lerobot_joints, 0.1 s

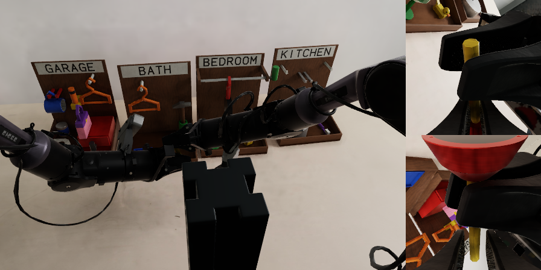R joints 16 109 -55 -77 -50 -101, 338 23 158, 24 89 -37, -73 42 53, 19. L joints -28 106 -38 54 -52 -80, 304 2 129, 35 -86 -36, -38 -48 79, 8. Camera -132 -8 579, 76 -5 -65, -7 -100 0
{"right_j1.pos": 15.6, "right_j2.pos": 109.5, "right_j3.pos": -55.5, "right_j4.pos": -76.6, "right_j5.pos": -49.7, "right_j6.pos": -101.1, "right_grip.pos": 19, "left_j1.pos": -27.6, "left_j2.pos": 105.8, "left_j3.pos": -38.3, "left_j4.pos": 54.3, "left_j5.pos": -51.7, "left_j6.pos": -79.8, "left_grip.pos": 8}

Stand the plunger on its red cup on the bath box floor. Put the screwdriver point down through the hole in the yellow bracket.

{"right_j1.pos": 13.8, "right_j2.pos": 107.3, "right_j3.pos": -52.9, "right_j4.pos": -77.5, "right_j5.pos": -50.3, "right_j6.pos": -100.8, "right_grip.pos": 19, "left_j1.pos": -27.6, "left_j2.pos": 105.8, "left_j3.pos": -38.3, "left_j4.pos": 54.3, "left_j5.pos": -51.7, "left_j6.pos": -79.8, "left_grip.pos": 0}
